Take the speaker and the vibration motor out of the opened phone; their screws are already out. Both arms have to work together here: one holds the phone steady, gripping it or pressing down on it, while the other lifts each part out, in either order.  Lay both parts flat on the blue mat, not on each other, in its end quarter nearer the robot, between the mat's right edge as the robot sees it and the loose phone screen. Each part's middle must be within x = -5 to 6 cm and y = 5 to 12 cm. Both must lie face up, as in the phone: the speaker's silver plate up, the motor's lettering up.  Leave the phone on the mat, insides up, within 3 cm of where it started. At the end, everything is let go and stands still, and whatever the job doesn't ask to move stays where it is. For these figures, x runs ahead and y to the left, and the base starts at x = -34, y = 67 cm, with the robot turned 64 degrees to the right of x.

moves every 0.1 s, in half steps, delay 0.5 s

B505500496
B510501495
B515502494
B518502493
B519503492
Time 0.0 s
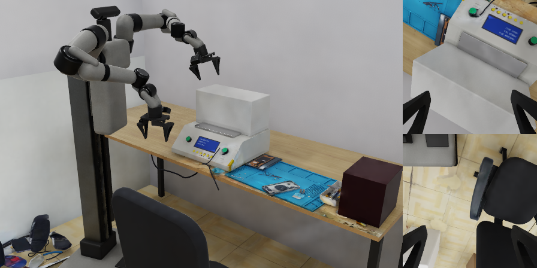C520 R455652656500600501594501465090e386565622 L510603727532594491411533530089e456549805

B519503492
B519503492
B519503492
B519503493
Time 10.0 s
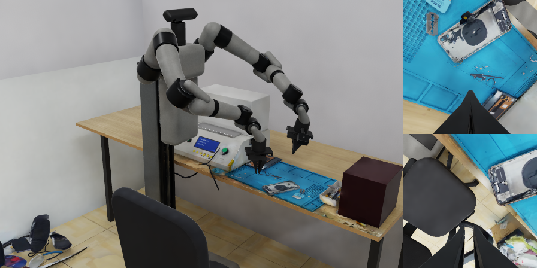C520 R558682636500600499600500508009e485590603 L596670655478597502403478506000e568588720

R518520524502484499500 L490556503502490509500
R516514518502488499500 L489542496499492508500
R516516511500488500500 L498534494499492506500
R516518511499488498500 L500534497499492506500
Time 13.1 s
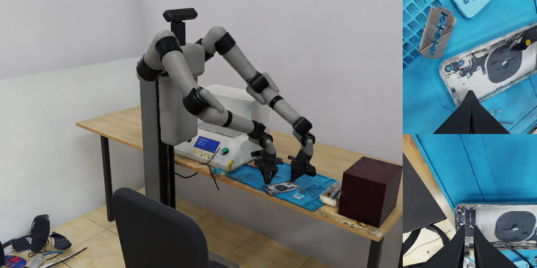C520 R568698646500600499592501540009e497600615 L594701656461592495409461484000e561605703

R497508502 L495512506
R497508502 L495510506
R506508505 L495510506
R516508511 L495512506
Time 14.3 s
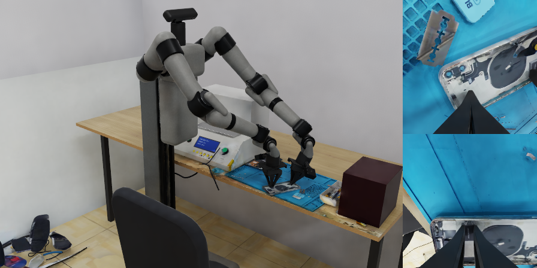C520 R573702649501600500592499540009e501603620 L594702655461592494409461484000e560605702

R498500494501502504520 L495510506
R498506497500502503512 L494510505
R495510496 L494510505
R498506504 L494510505
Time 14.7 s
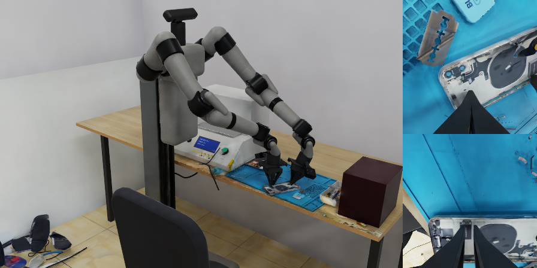C520 R574700649501600500591499541009e501603620 L594702655461592494409461484000e560605702

R498502504 L495510506
L495510506
L495510506
L495510506
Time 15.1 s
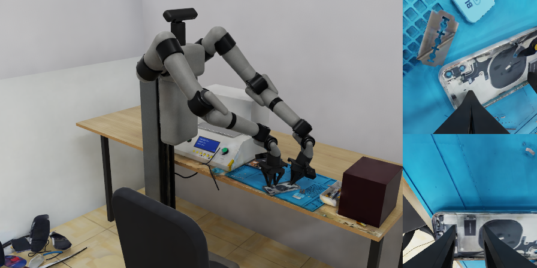C520 R573701648500600500591500541028e501602620 L594702655461592494409461484000e560605702

L495510506
L494510505
L494510505
L495510506
L495510506
L494510505
L494510505
L495510506
R502502499 L495510506
R504504499 L495510506
R503506500 L495510506
R501506502 L495510506
R502506503501498502496 L494510505
R504508502 L494510505
R502508503500498500494 L495510506
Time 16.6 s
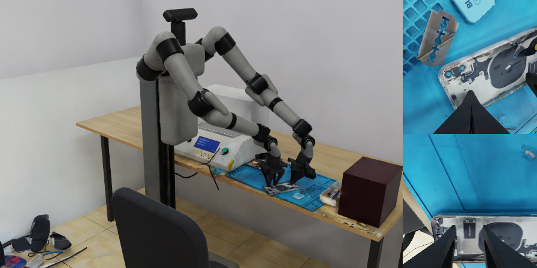C520 R573701648499600500592501540028e501603620 L594702655461592494409461484000e560605702

R499506506 L495510506
R500506503 L494510505
R500506503 L494510505
R500506503500498500489 L495510506
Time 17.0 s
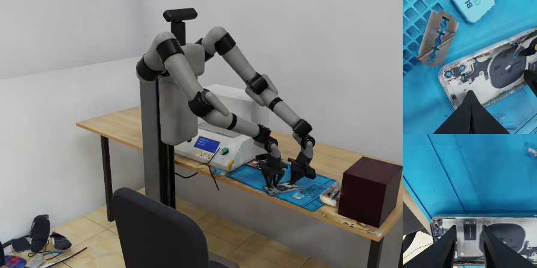C520 R573702648498600500592502539024e502603621 L594702655461592494409461484000e560605702

R500506503500498500489 L495510506
R498506501502498499494 L494510505
R497506500 L494510505
R498506501 L495510506
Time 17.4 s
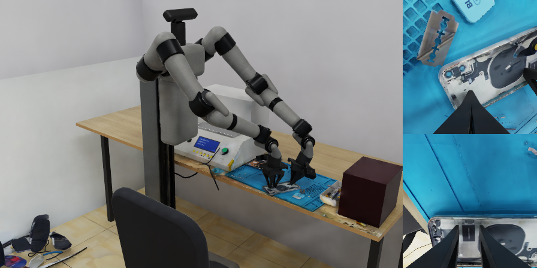C520 R574702648498600500592502540021e502603622 L594702655461592494409461484000e560605702

R501504504 L495510506
R501500504 L495510506
R500498503 L495510506
R501488504 L495510506
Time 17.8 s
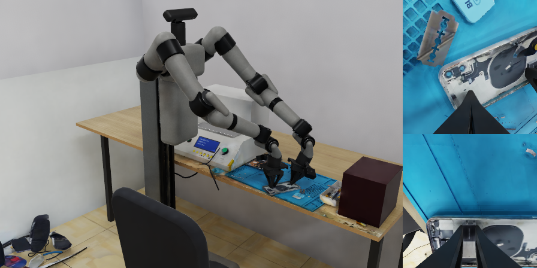C520 R574702648499600500592501540012e502603622 L594702655461592494409461484000e560605702

R501480502 L494510505
R500470500 L494510505
R501464494 L495510506
R500476493 L495510506
R498490494 L495510506
R496500495 L494510505
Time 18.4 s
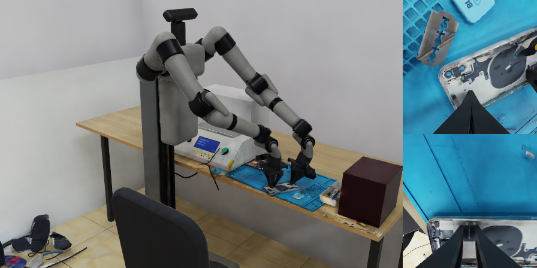C520 R574701649499600501591500541012e502603621 L594702655461592494409461484000e560605702

R496500498 L494510505
L495510506
L495510506
L495510506
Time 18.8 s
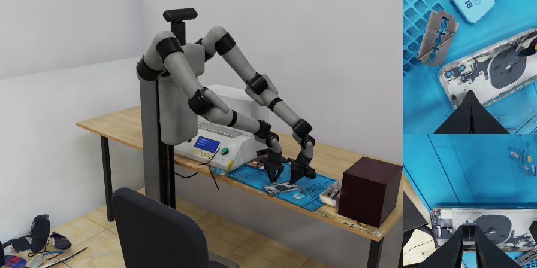C520 R574697649500600501591500541012e501601619 L594702655461592494409461484000e560605702

L495510506
L494510505
L495510506
L495510506
L495510506
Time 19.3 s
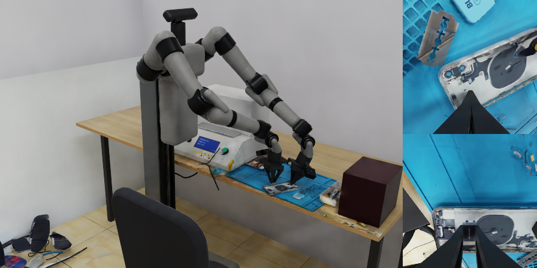C520 R574697649499600501591500541012e501601619 L594702655461592494409461484000e560605702

L494510505
R492498513500510500500 L494510505
R483496528498518501500 L495510506
R471496549501526502500 L495510506
R467496559503534500500 L495510506
R459500563501536502500 L495510506
R458502561501536502500 L495510506
R462504563503534500500 L495510506
R466504565503534500500 L495510506
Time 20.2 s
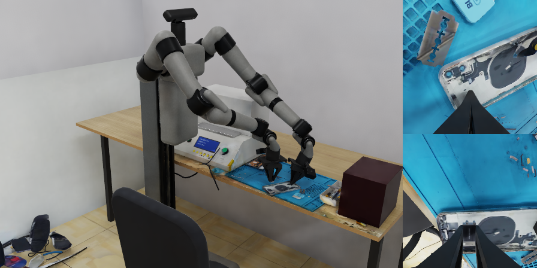C520 R572695653500600499596501529012e500602619 L594702655461592494409461484000e560605702

R471504569502534499500 L495510506
R477504570502534496500 L495510506
R479508563503534498500 L495510506
R482510553503534498500 L495510506
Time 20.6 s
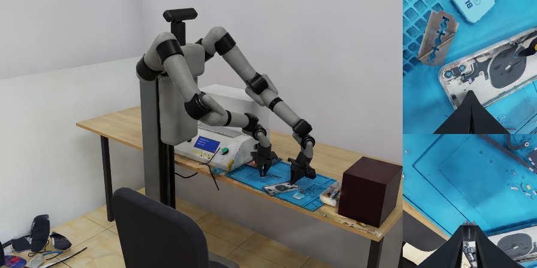C520 R563696662498600499600502502012e498607620 L594702655461592494409461484000e560605702

R487512542502536496500 L495510506
R489516536500536497500 L495510506
R496516521500528497500 L495510506
R507510512499522496500 L495510506
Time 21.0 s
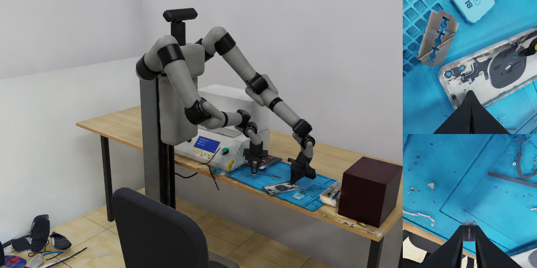C520 R556698673497600499597503477012e497614626 L594702655461592494409461484000e560605702

R511508504499512496500 L495510506
R511508502 L495510506
R513506500 L495510506
R513506498 L495510506
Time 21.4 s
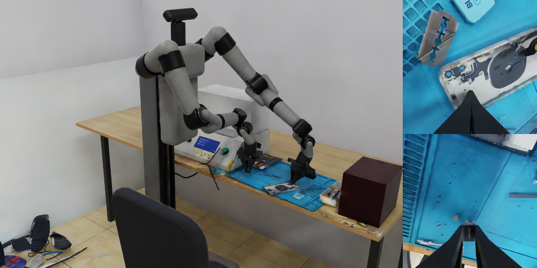C520 R552701680496600501590504456012e496621633 L594702655461592494409461484000e560605702

R514502502499498496508 L495510506
R514500502499498496508 L495510506
R511500502499500496506 L495510506
R511500502 L495510506
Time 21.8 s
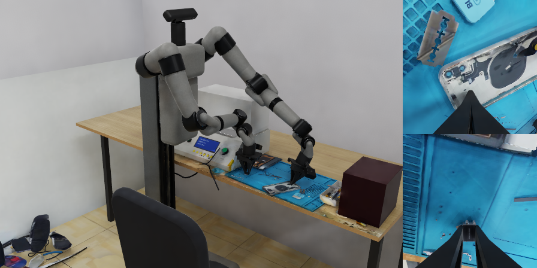C520 R551703680496600501587504450012e495624635 L594702655461592494409461484000e560605702

R510500503 L495510506
R508500501 L495510506
R506492501 L495510506
R504484499 L495510506
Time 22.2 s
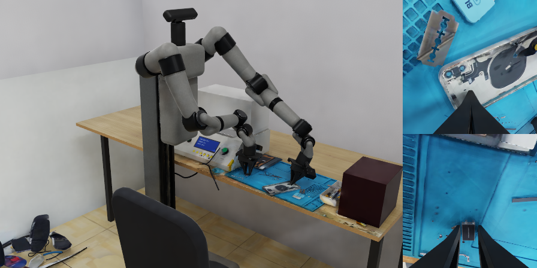C520 R552703680497600500587503450019e495624636 L594702655461592494409461484000e560605702

R505470496 L495510506
R507460492 L495510506
R501476494 L495510506
R493494498 L495510506
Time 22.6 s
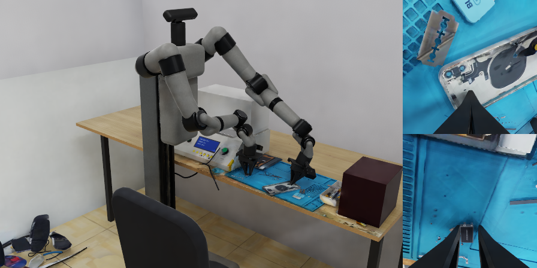C520 R552703681498600500587502451019e495623636 L594702655461592494409461484000e560605702

R488502501 L495510506
R488502501 L495510506
R490502503 L495510506
R490502503 L495510506
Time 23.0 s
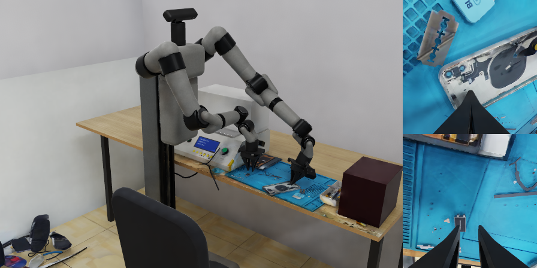C520 R556697679501600500587499451019e496622634 L594702655461592494409461484000e560605702

R493500500 L495510506
R496500501 L495510506
L495510506
L495510506
L495510506
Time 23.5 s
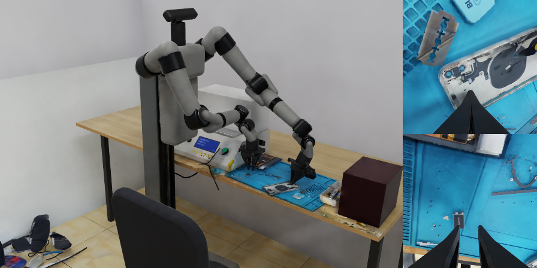C520 R555697680500600500587500451019e497621634 L594702655461592494409461484000e560605702

L495510506
L495510506
R510496483500482500488 L495510506
R521492467500466500488 L495510506
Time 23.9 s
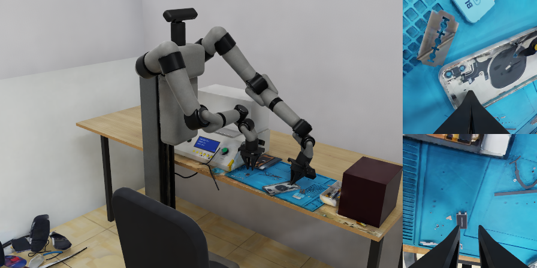C520 R555697680499600500587501450019e497620633 L594702655461592494409461484000e560605702

R533488441499458498495 L495510506
R534488432499460498505 L495510506
R534492425499462498500 L495510506
R533496423499462498500 L495510506
R522498446499476498500 L495510506
R520502440497478500500 L495510506
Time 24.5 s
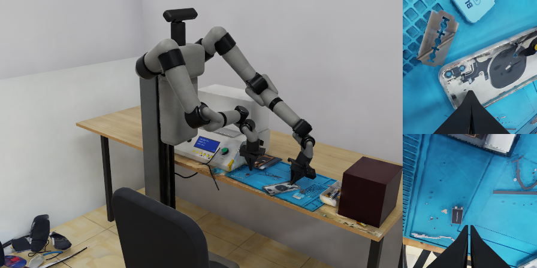C520 R557696675498600501595502468002e497616628 L594702655461592494409461484000e560605702

R523504438500468500500 L495510506
R521502442499476498500 L495510506
R521506434496476498500 L495510506
R525510439499462498500 L495510506
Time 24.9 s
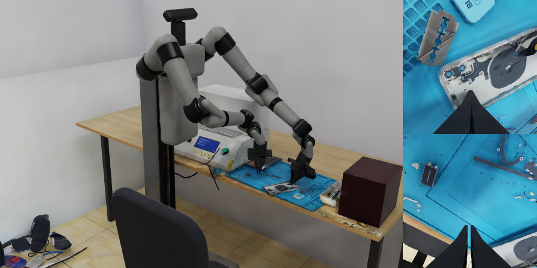C520 R562695663499600500600501491003e497608620 L594702655461592494409461484000e560605702

R527516435499458498500 L495510506
R531516427496462495500 L495510506
R519516456499468496500 L495510506
R514512479500476497500 L495510506
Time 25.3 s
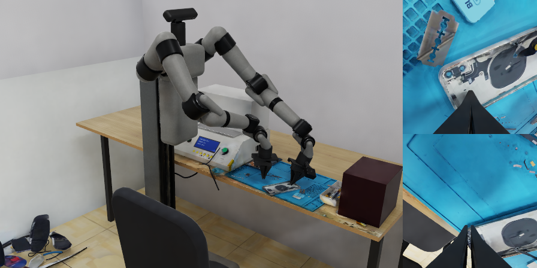C520 R565696653498600501600502509003e496603616 L594702655461592494409461484000e560605702

R515508496499486496500 L495510506
R516508505501494494500 L495510506
R509510506 L495510506
R506510505 L495510506
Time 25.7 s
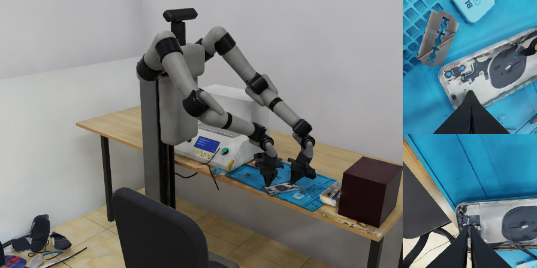C520 R568700640497600500594503534003e497601615 L594702655461592494409461484000e560605702

R505508504 L495510506
R504508505 L495510506
R512508509 L495510506
R522506513 L495510506
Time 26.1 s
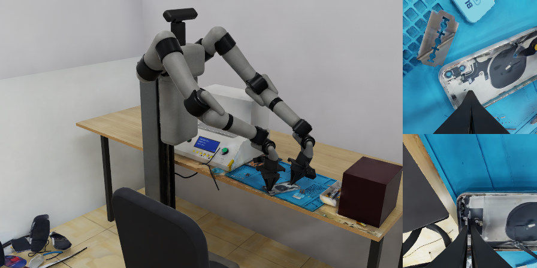C520 R569702640498600500592502539004e498601616 L594702655461592494409461484000e560605702

R522506516 L495510506
R514508519 L495510506
R506502515 L495510506
R501496512 L495510506
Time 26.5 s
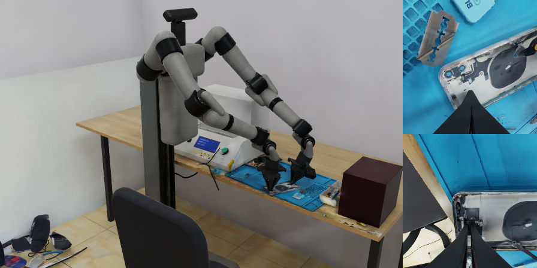C520 R571702640499600500592501539004e499602617 L594702655461592494409461484000e560605702

R498490507 L495510506
R500486507 L495510506
R500490507500498500525 L495510506
R499496506498500501525 L495510506
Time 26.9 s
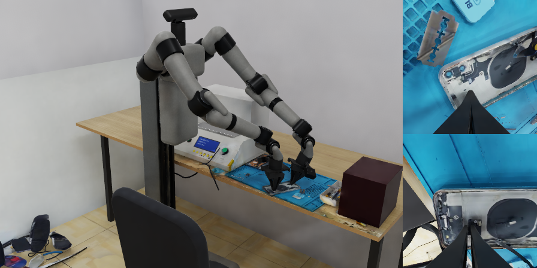C520 R575702641500600500592500538004e501602619 L594702655461592494409461484000e560605702

R500500510500500500516 L495510506
R501498514 L495510506
R502498513 L495510506
R503502510 L495510506
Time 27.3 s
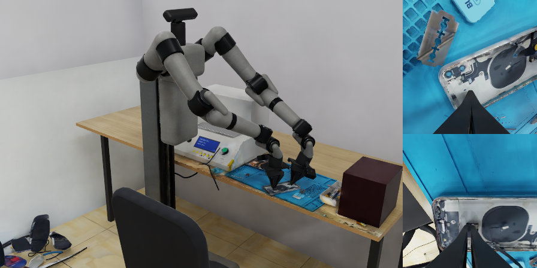C520 R574700643499600500592500540013e501602619 L594702655461592494409461484000e560605702

R504508505 L495510506
R502508503 L495510506
R504502505 L495510506
R506498505 L495510506
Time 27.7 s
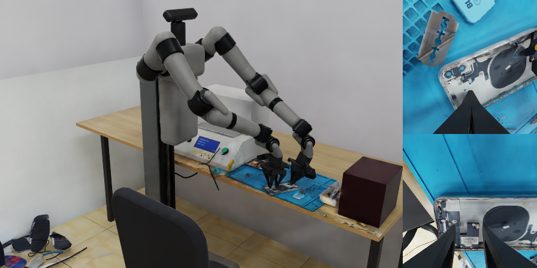C520 R574700644499600500592501540029e501602619 L594702655461592494409461484000e560605702

R506498505 L495510506
R506498505 L495510506
R506498505 L495510506
R507498502 L495510506
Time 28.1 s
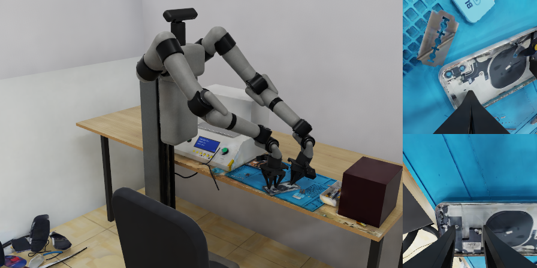C520 R573701644498600500592502539029e501602620 L594702655461592494409461484000e560605702

L495510506
L495510506
L495510506
L495510506
L495510506
L495510506
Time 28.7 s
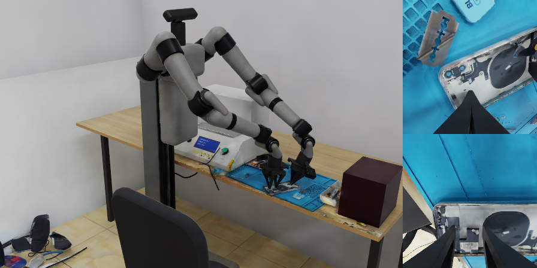C520 R574701645499600500592501539029e501602620 L594702655461592494409461484000e560605702

R506502501 L495510506
R510502500 L495510506
R508504501 L495510506
R504504502 L495510506
R500506503500500500495 L495510506
R500506503500500500495 L495510506
R501506502500500500494 L495510506
R501506502 L495510506
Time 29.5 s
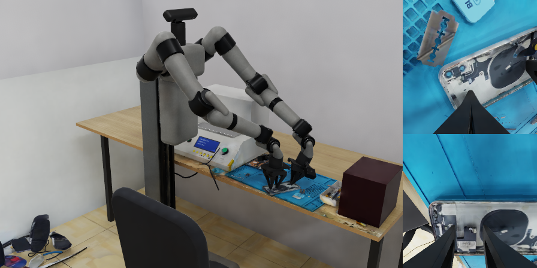C520 R575701644499600500592501540029e502603621 L594702655461592494409461484000e560605702

R501506502 L495510506
R498508501 L495510506
R498506501500500500488 L493510508
R498506501500500500488 L493510508
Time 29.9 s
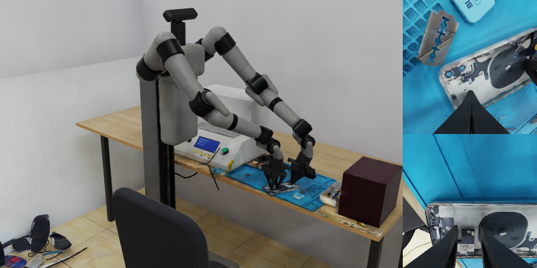C520 R575702645499600500592501540023e502603622 L594702655461592494409461484000e560605702

R497506502500500500494 L492510506
R496504501 L492510506
R496504501 L492512506
R497504502 L492510506
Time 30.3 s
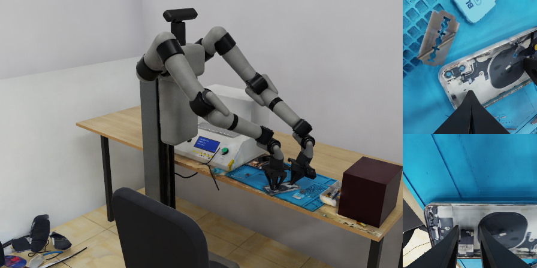C520 R576702644499600500592501540017e503603622 L595702655461592494409461484000e560605702

R497500502 L492510506
R497496502 L492510506
R498488504 L492510506
R499480498 L492510506
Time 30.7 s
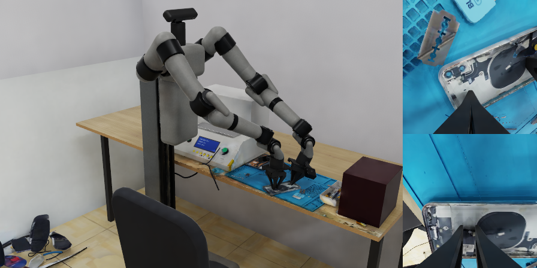C520 R576702645499600499592501540012e503603622 L595702655461592494409461485000e560605702

R498470491 L492512506
R500462487 L492510506
R500472487 L492510506
R500486490 L493510508
R497496490 L492510506
R497498492 L492510506
